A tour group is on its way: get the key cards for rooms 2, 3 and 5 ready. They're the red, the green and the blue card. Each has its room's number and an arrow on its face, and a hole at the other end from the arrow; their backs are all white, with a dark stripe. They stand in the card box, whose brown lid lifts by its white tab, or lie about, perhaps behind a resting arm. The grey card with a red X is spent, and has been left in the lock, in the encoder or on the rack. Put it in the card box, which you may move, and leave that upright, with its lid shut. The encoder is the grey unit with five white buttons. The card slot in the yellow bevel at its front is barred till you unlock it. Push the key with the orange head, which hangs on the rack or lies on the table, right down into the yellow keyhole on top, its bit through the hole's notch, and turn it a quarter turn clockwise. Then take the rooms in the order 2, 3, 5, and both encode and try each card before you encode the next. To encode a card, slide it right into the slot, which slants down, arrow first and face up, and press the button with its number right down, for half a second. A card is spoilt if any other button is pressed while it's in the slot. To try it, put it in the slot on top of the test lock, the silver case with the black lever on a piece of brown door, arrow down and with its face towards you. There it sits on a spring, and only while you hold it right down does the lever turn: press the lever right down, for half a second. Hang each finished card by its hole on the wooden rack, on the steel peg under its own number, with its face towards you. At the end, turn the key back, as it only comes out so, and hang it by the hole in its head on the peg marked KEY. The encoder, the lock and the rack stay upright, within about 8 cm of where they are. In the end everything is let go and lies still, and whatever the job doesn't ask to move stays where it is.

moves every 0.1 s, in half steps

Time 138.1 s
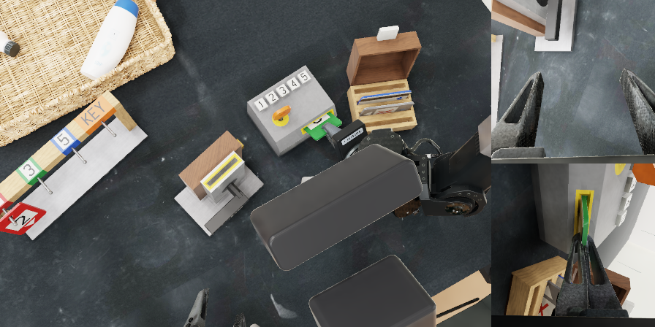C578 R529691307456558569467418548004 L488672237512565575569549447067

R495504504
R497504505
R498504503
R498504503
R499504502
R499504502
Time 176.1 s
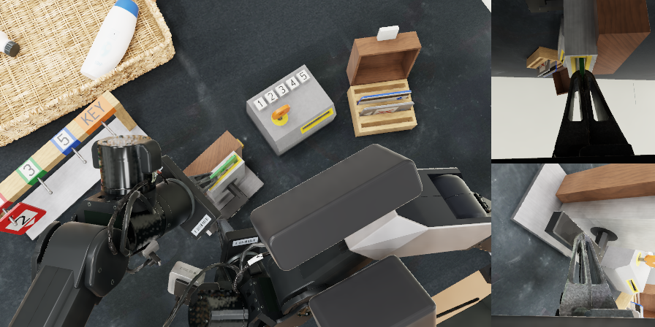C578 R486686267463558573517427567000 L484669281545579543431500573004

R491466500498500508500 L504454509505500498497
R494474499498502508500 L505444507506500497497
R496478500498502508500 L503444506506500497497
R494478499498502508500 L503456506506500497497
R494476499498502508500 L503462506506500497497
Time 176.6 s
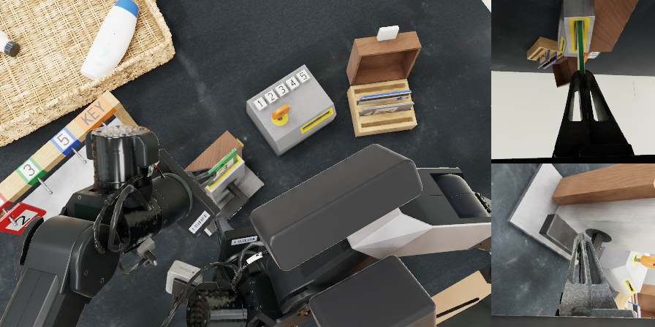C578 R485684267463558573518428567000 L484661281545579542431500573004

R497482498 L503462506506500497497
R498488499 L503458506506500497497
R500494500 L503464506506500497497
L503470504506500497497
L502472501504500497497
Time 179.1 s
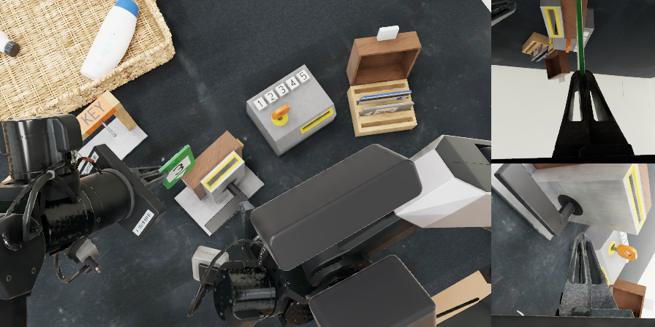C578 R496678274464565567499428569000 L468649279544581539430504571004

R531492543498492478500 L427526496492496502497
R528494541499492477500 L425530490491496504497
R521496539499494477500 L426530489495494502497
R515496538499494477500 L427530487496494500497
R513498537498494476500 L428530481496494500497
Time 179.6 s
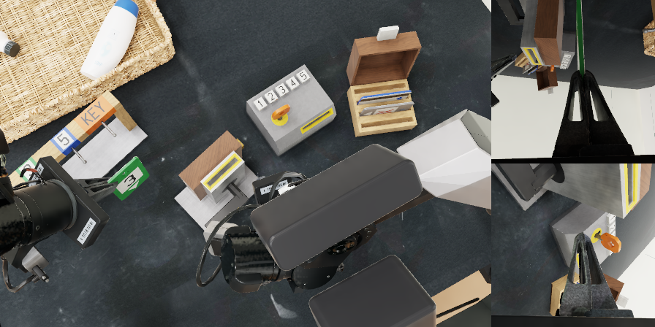C578 R502676283474572564479431569000 L451655276543582537428506569004

R512500536497494477540 L428530481498492499497
R509502537497492477540 L428534481500492500497
R507502536496492475540 L429534479500490500497
R510500535495492476540 L437544481501488503497
R508502534495492476540 L444554482500486504497
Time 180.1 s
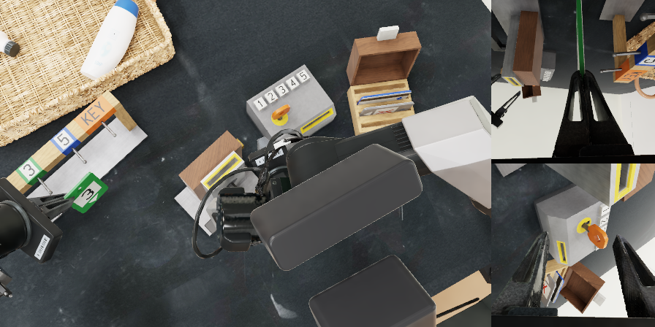C578 R505675291484579559460440569066 L435664272540582541423506563004

R510502535494492478535 L452554480500486504497
R514500540491486475519 L452548483501486507497
R522500547486482472507 L451546486502486508497
R527498550484482475500 L469528490502492505497
R530498549482482479500 L490510494
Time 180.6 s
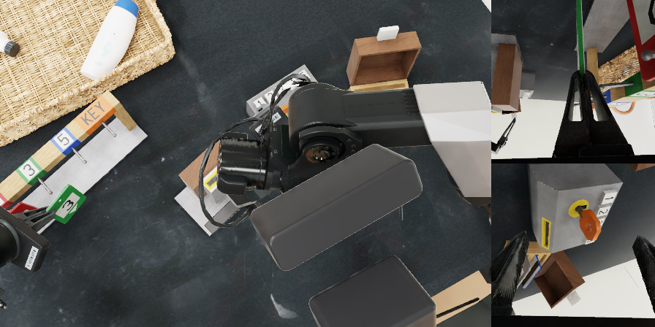C578 R510675301495587548437460566093 L425674269533583545417502556004

R537500544482478483500 L499500497
R541498546483476486500
R549498543481476489500
R551500540479476493500
R558504535481474494500
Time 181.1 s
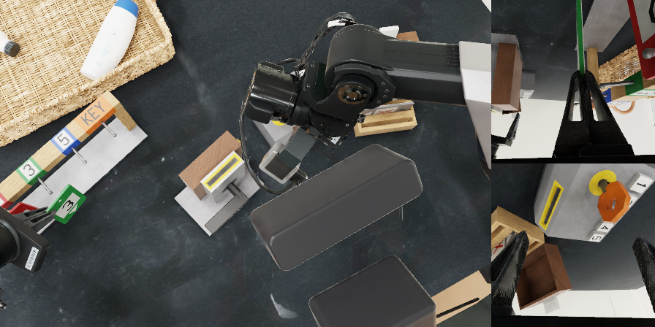C578 R520677309496595530417480552093 L425674269532583546417502556004

R562506532483474497500
R567510528483474497500
R569510527483474497500
R569512525484474496500
R566514521484472496500
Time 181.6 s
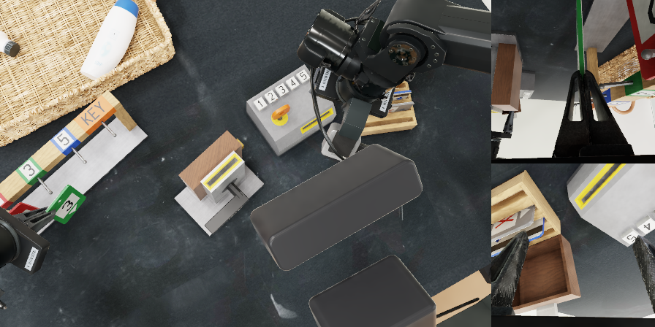C578 R535681315494599512405491529093 L425674269532583546417501556004

R562516521482472495500
R559516522482474495500
R556516522482474495500
R550514521483474493500
R532510516490486494500
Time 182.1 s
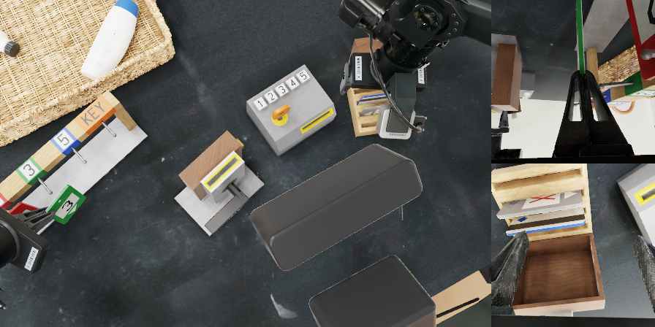C578 R548683319497600496400497504093 L425674269532583546417501556004

R522512514489488496500
R524512511489484496500
R524514514490488494500
R520512509490488497500
R509510508494494499500
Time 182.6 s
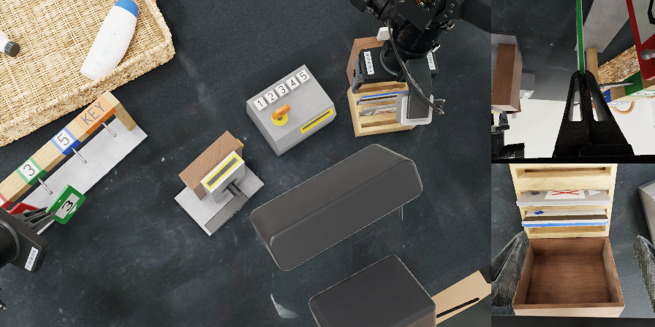C578 R552685321500599488400499492093 L425674269532583546417501556004

R510508503497496498500
R512510502495494497500
R515510502495494497500
R515512502494492499500
R513510501494492499500
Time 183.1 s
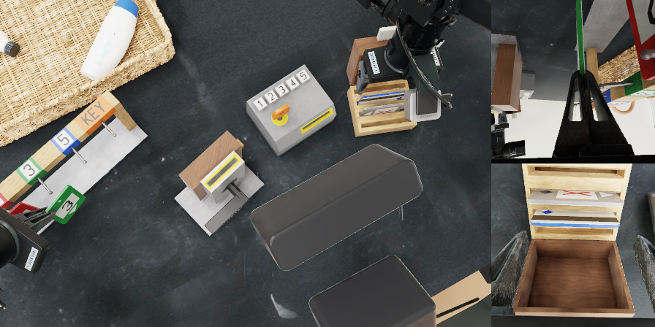C578 R555686322502599485401499486093 L425674269532583546417501556004

R509508500
R504506500
R502504501
hold
hold
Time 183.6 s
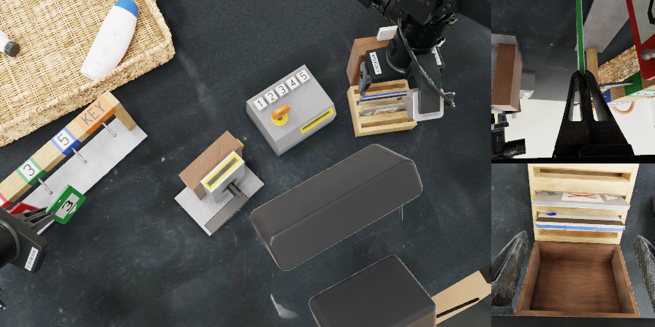C578 R556687322503599483401500485093 L425674269532583546417501556004

hold
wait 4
L495498504500502500497
L491498509501506503497
L490500510501506503497
L493506505
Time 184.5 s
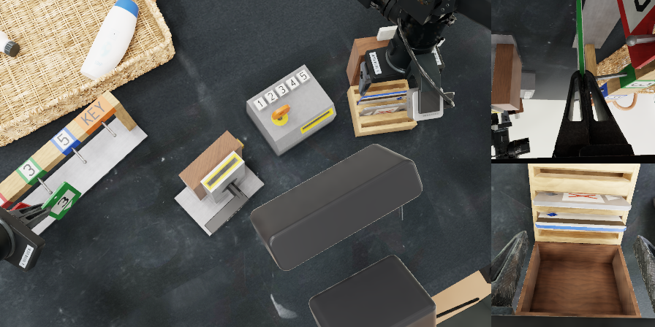C578 R556687322503599483401500485093 L424673270532583546419498559004

L497506501
hold
hold
hold
L499502502
L498504503498500499497
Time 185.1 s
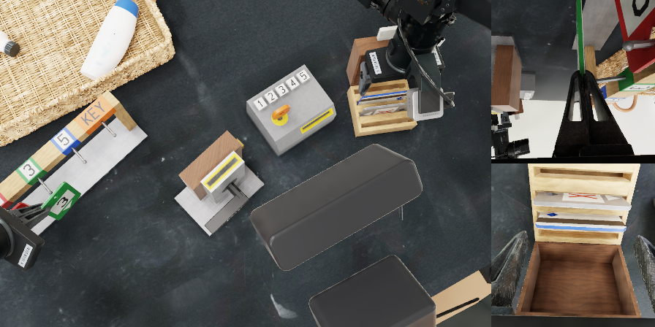C578 R556687322503599483401500485093 L423673270532583545419499559004

L496504507
L493504508
L491502509
L492502509
L491504511
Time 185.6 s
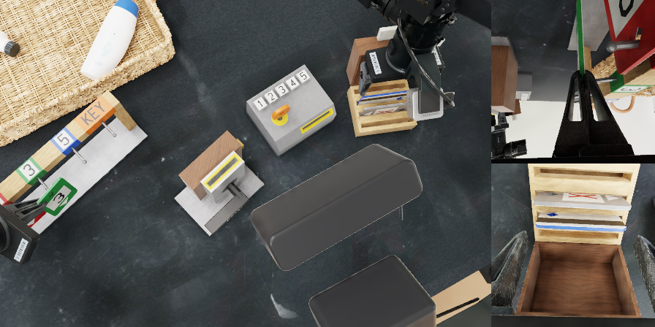C578 R556687322503599483401500485093 L422673272532583545419499559004

L490504510
L493504508
L493506508
L493508508
L493508508
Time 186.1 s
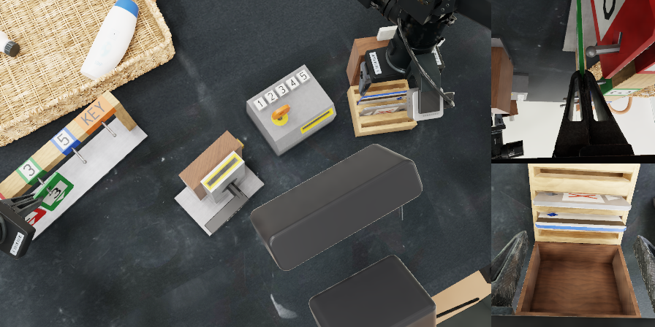C578 R556687322503599483401500485093 L420674274532583545419499559004

L498506503
hold
hold
hold
R499500502 L500500500501500498514
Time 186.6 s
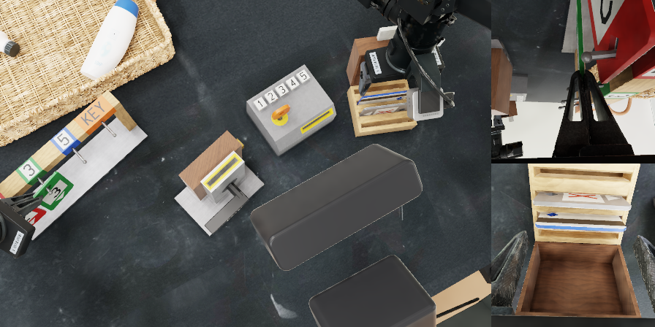C578 R556687322503599483401500485093 L420675274532583545419500559005

R499500506502502501500 L500498500501500498509
R498504503 L497494496500500500505
R497508501 L495488493
R498506499 L487474486
L483462481
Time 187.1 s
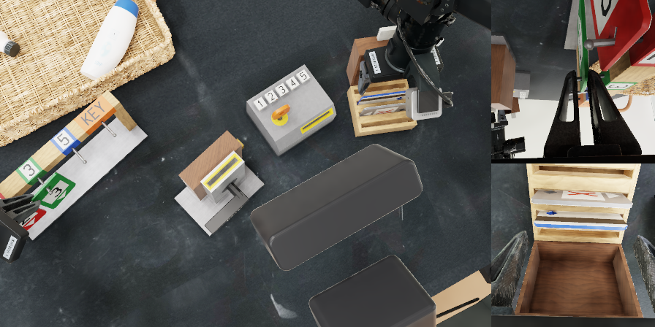C578 R556688322502599484401500485093 L419671272533583545419500559013

L508464486498500503500
L534470492497502505500
L558470512506504506500
L562462532516504512500
L560466536518506512500
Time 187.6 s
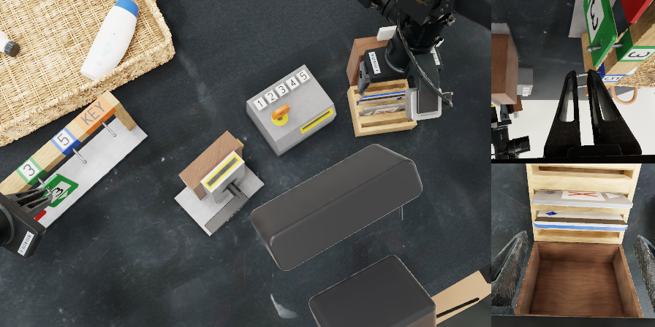C578 R556688322502599484401500486093 L427666275528584547420494560013

L554476542519504511511
L549488552520502509511
L548494557520504509507
L553498553516502512500
L559500547516500513500
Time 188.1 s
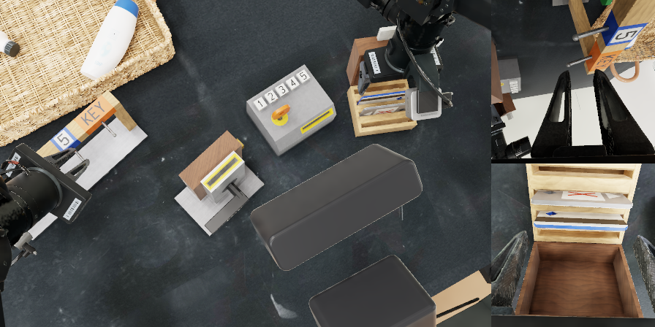C578 R556688322502599484401500486093 L438665288519579559422476558023

L564498545516500513500
L564498541516498512500
L566500542516498512500
L565502539516498512500
L564502545519500511500
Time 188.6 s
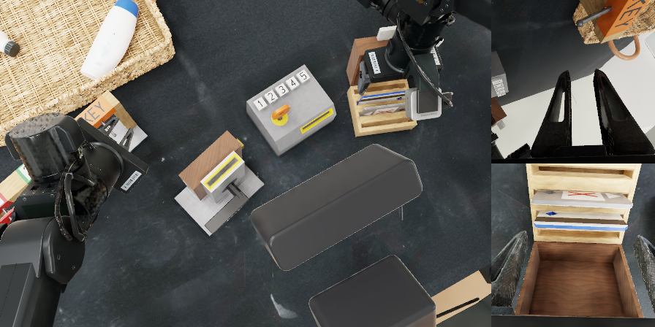C578 R556688322502599484401500486093 L453664300507570571425457550023

L560508548517500510500
L560510549517502510500
L559518554515504511500
L557518557513504510500
L556516559513502510500
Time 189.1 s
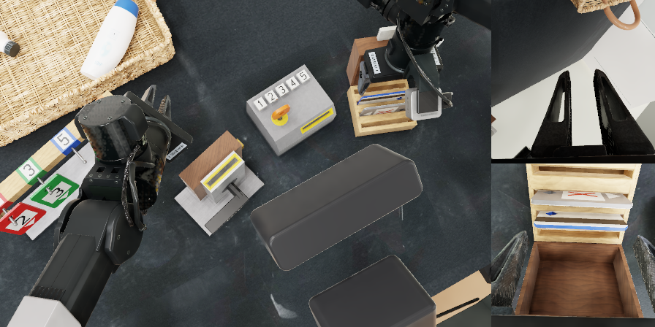C578 R556688322502599484401500486093 L465665312501559581429443542023

L557514557512502511500
L560508556512502511500
L561506555512502511500
L565504552511500513500
L561504543509500512500
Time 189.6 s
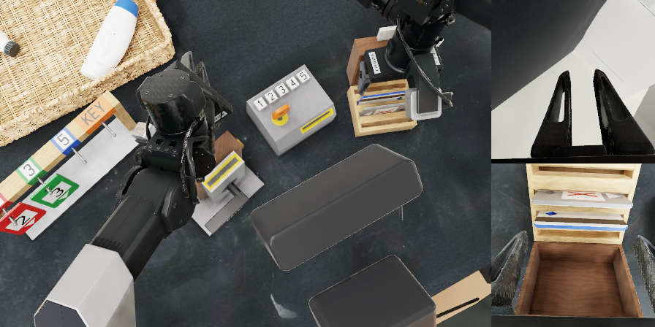C578 R556688322502599484401500486093 L478664325494549587436431535023

L557502534506500510500
L544502527504500509500
L532500520504502505500
L524504518505502503500
L520504518505502503500
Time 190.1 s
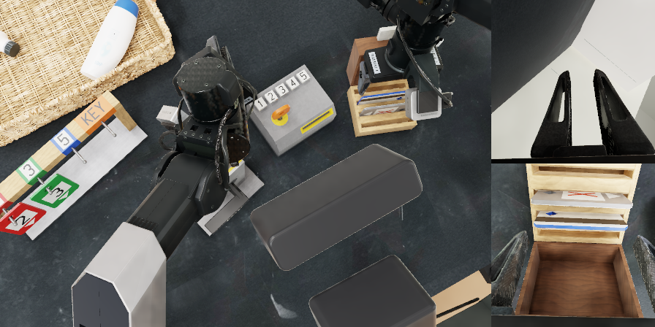C578 R556688322502599484401500486093 L486664331491545589441426531023

L521504516505502503500
L518504512
L516504512503502502500
L516502513505502503500
L516504513
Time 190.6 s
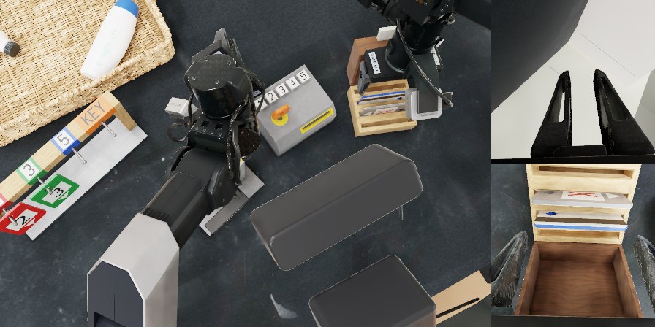C578 R556688322502599484401500486093 L489664334490541590443423529023

L516504509503502502500
L511502504
L506500501
L504500500
L504502500
L504502500
hold
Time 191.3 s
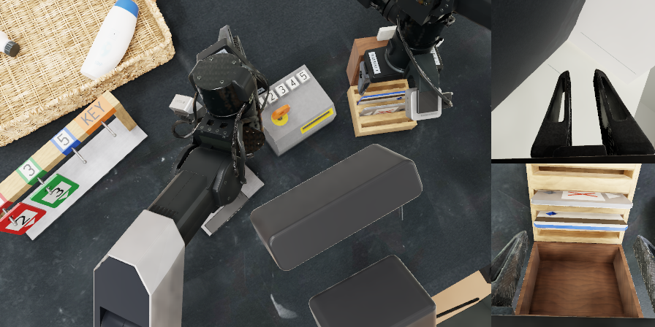C578 R556688322502599484401500486093 L490664335490540591443423528023

hold
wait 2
R506514490495500497500
R513528480493500496500
R506534490498500499500
R495532502503500504500
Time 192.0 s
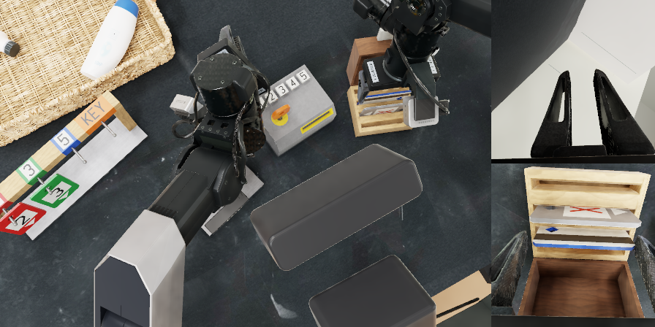C578 R556693321503598482401500485093 L490664335491540591443423528023

R493516505
R500506500
R500502500500500500460
R500502500500500500460
R500500500500500500460
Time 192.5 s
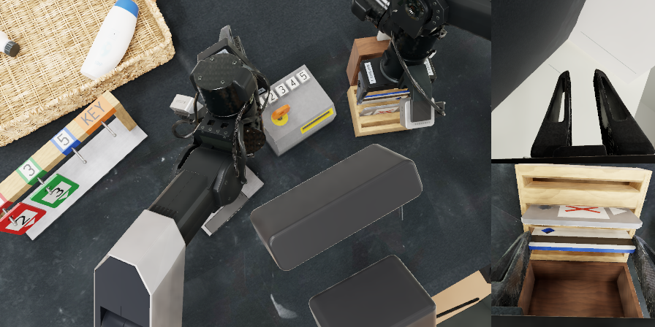C578 R556695321502598483401500486086 L490664335491540591443423528023

R500500500500500500460
R500500500500500500460
R498494503502500501490
R495486504
R495476504503500504490
R494472506
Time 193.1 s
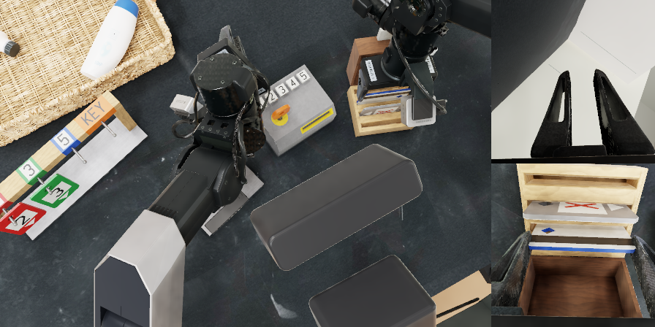C578 R556692321502599483401499486086 L490664335491540591443423528023

R495468504
R495466504
R500466500502500501490
R503466495501500498490
R503476495
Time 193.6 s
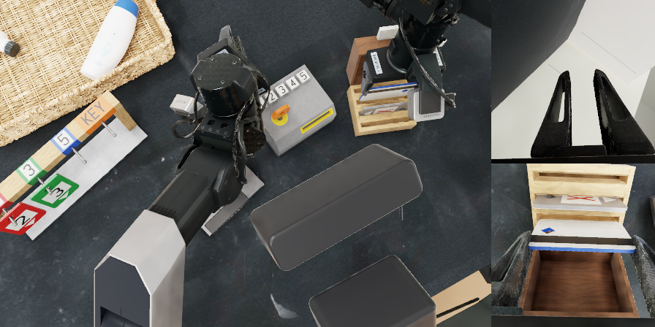C578 R556686321502599483401499486086 L490664335491540591443423528023

R499488497
R500496500
hold
hold
R496490503501510503490
R489484508503518504490
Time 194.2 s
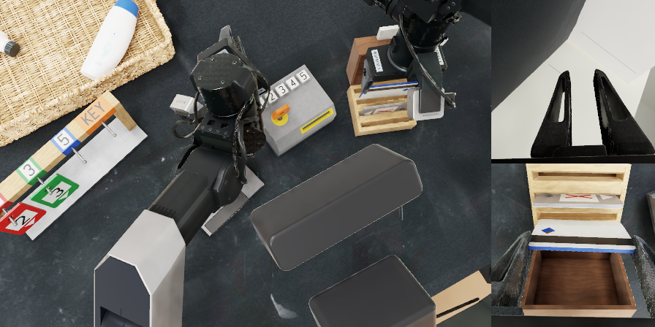C578 R555684321500599484400499490086 L490664335491540591443423528023

R484474512502526508490
R482468515501532510490
R486470513499536511490
R487472507496536511490
R488476500492536509490
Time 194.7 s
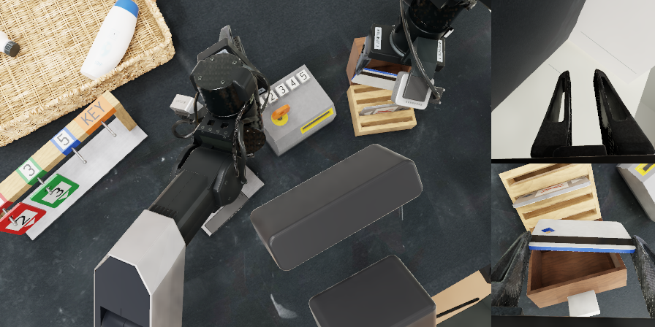C578 R551677323487598483403491521086 L490664335491540591443423528023

R489474496490534510490
R490478494490534510490
R490480494489534508490
R486478492489534508490
R484480491488534509490
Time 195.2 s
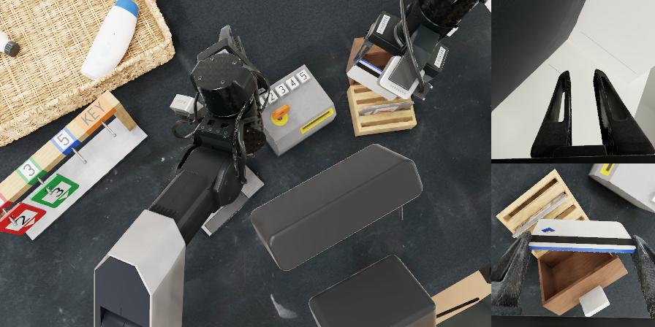C578 R547672321474594479415488551086 L490664335491540591443423528023

R484478491488534509490 L516486484498494499500
R485476494489534508490 L534474468497488496500
R486480497491528509490 L551466458498488495500
R488482498493522508490 L551468453499486493500
R490484497493522505490 L550466452502484492500
